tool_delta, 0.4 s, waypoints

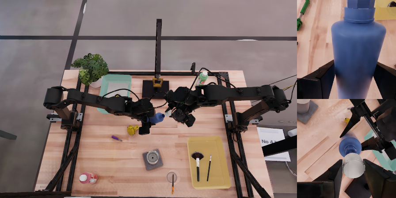R 88 796 302, -59 81 0, -64 -47 61, 27. L 15 893 302, 64 77 2, -1 3 -100, 48. Camera 1025, -1 90 43, 100 1 0

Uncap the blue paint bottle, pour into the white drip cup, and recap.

R501501518499499501486 L500499500500500499488
